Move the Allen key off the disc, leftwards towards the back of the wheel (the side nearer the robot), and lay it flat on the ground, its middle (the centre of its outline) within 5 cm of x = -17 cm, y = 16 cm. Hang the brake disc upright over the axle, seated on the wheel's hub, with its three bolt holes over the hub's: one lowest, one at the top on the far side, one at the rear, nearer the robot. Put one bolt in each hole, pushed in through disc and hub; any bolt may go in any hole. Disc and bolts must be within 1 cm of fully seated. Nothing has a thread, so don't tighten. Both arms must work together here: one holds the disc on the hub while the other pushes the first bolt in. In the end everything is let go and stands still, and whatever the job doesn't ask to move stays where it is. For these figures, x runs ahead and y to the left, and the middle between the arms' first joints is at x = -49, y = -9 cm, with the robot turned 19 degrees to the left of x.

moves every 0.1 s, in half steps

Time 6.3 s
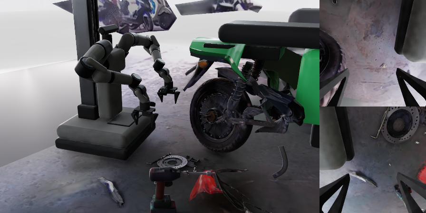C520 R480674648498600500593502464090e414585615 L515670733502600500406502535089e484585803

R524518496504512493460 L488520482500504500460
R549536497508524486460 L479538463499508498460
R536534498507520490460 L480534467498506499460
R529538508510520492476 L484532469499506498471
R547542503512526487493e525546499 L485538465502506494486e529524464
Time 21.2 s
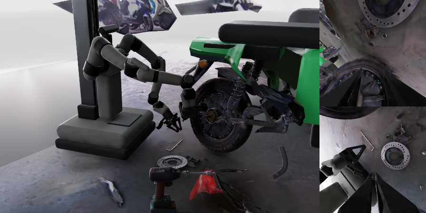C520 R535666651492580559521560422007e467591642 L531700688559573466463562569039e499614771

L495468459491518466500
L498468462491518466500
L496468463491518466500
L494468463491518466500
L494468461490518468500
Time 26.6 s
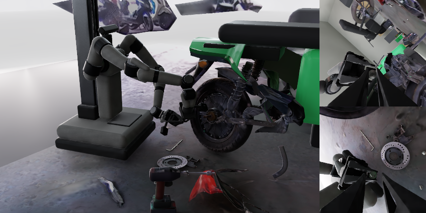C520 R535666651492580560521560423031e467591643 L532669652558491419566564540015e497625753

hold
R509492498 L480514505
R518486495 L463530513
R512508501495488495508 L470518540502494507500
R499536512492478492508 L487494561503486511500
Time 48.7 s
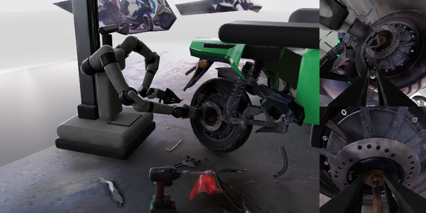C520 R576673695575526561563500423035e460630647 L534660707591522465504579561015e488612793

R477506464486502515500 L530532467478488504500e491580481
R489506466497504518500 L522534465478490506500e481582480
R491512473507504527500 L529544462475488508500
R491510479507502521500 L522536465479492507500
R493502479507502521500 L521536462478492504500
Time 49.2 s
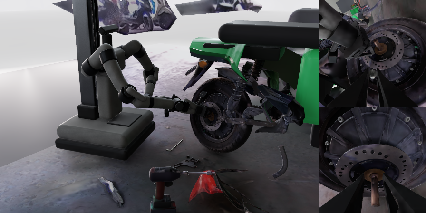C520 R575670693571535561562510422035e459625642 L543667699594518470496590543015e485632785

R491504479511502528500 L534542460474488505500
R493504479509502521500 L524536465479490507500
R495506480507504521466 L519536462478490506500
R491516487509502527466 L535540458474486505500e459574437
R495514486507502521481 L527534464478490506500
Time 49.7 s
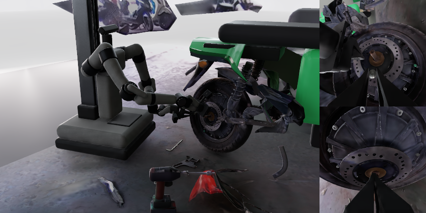C520 R575667691565542563557527422000e461622642 L553675691596516478489597522015e478648773

R499512489507502521500 L518536459478492506500
R493522494511502528500 L534540460474486505500
R494520490508502523500 L528532466478488506500
R501518496500500515500 L523528461478492506500
R504520501497498512500 L536530468476490504500
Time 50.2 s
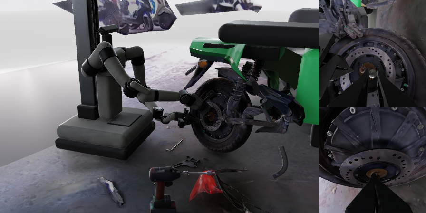C520 R577668692560547565552539424000e465619645 L561683683598515484485599502015e471657758

R502518499495498509500 L528526481482492503500
R501518496496500505500 L520514489489498503500
R500522492 L526514505495498503500
R499524489 L529514516496496501500e488508484
R497522489 L519510507e483510485
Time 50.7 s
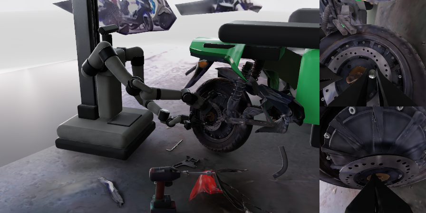C520 R578668694558549565552539424000e468617648 L568686684598516486483598494015e470659751

R497520489 L510506503
R499520489 L506508502
R497518489 L510508507
R497518489 L510508507
R495518486 L507504504e488506492
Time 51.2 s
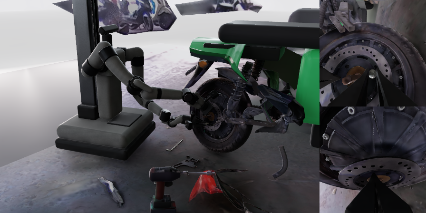C520 R579668695558549565552539424000e469617650 L570687685598516486483598493015e469659750

R495518486 L505504504e486508492
R494520486 L503506503
R494520486 L504504499
R492518483 L506500500
R492520483 L504500501
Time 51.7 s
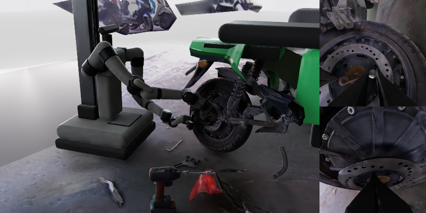C520 R579668695558549565552539424000e469617650 L571688686598516486483598493015e468660749

R493516488 Le493504494
R494514490
R498508493
R497506495 L499500496
R499504498
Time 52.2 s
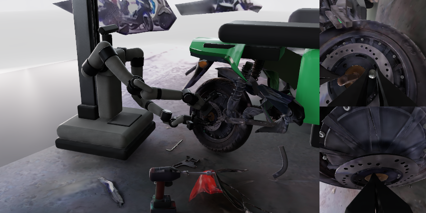C520 R579670694558550564551539423000e469617650 L572688687598516486483598493015e467661749

hold
hold
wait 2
R504504501 L503498503
R508508502 L505496504
R509506505 L509496507
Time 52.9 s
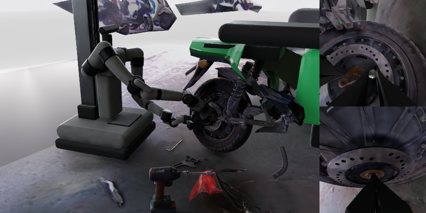C520 R579673692557552563550539423000e470617651 L572688686598516486482598493015e467661749

R510494515 L509498507
R510494515 L510500509
R511496511 L508504508e493504494
R510494509 L508506508e491504493
R506490508 L507504506
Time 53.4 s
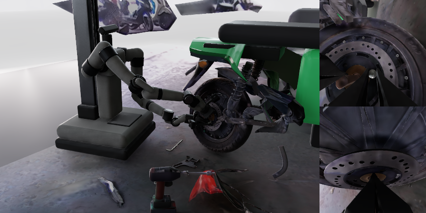C520 R580673694557552564550540423000e471616653 L575687688598516486483598493015e467661748

R505490505 L501504502
R505490505 L501504502
R505490504 L503506505
R505490505 L504506507
R505490505 L506504508
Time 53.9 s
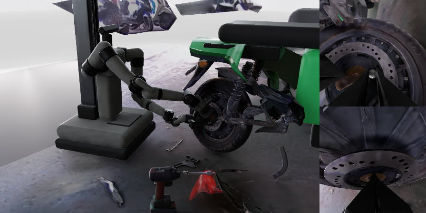C520 R580673694557552564550540423000e471616653 L575687688598516486483598493015e467661748

R505492504 L507504506e494504492
R503494503 L505506505e492504492
R505492505 L502506507
L502506507
R501496502 L502506507
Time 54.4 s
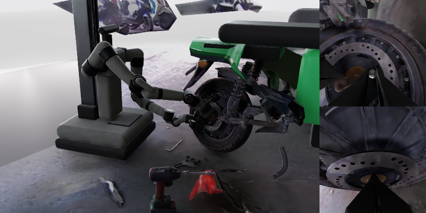C520 R581673694558551564550539423000e471616654 L575687688598515485483598493015e466661747

L502506507
L502504507
L502502507
L503502505
L503504505
L503502505
L503502505
L503502505
L503502505
L501504504
L501504504
L503502505
L501502504
R502500501 L499504504
R501502502 L496504501
L496502501
R503500505 L494502498
R503500505 L494504498
R503500505 L496504499
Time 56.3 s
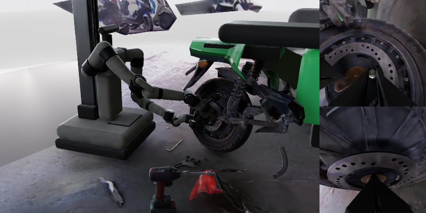C520 R581672694557551564551539423000e471616654 L576687688598516485483598493014e466661747

R503500505 L496504501
R503500505 L498504501e490504493
R503500505 L499506502e488504490
R503500505 L501504504
R503500505 L503502503
R503500505 L505504505
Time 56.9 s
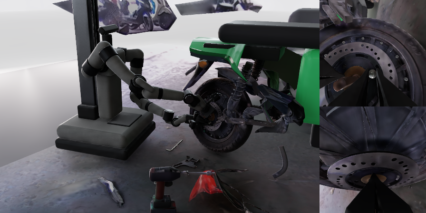C520 R581672694557551564551539423000e471616654 L575688688598516485483598493014e464662746

R503500505 L507504506
R503500505 L508502508
R503500505 L508502508
R503500505 L506502508
R503500505 L506504508
R503500505 L506504508
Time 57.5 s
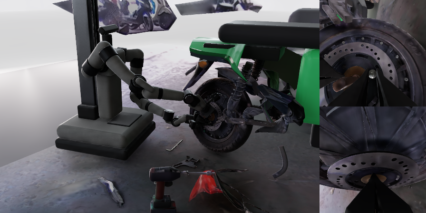C520 R581672694557551564551539423000e471616654 L576688689598516485483598493014e464662746

R503500505 L504504507
R503498505
R503500505
hold
R503500503
R503500505
R503500505
R503500505
R503500503
R503500503 L505500504
R503500505 L509500507
R503500505 L509502507
R503500505 L509502511
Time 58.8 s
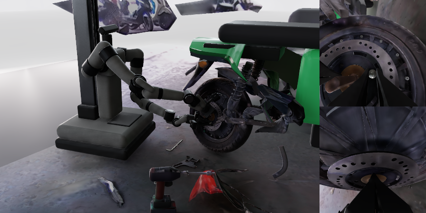C520 R581672694557551564551539423000e471616654 L577689690598516486483598494014e465662746

R503500503 L508502508
R503500503 L505502505
R503500505 L503502505
R503500505 L501502502
R503500503 L503500503
R503500503 L503500503
R503500505
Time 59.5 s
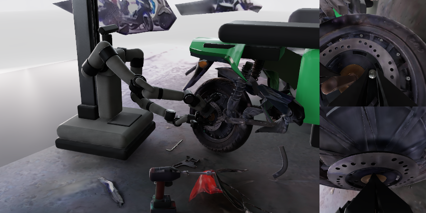C520 R581672694557551564551539423000e471616654 L578689691598516486483598494014e465662746

R503500505
R503500505
R503500503
hold
R503500505
R503500505
R503500503
R496500499 L498500499500500500514
R491496495 L498500499500500500507
R475498479 L497498497
